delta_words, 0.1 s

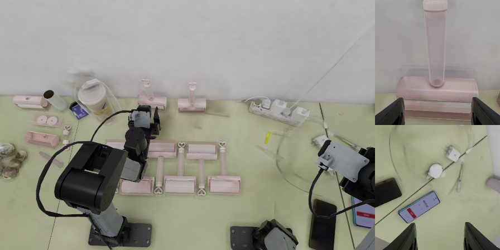R 386 497 100, 31 89 35, 44 -46 77, 43. L -147 716 368, 6 18 98, 100 0 -6, 61. Camera 811, 0 92 39, 100 0 0

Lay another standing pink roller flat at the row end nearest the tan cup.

R left 1 up 2 near 1 tipaway 0 open 1 L right 2 up 1 away 32 tipaway 1 close 1
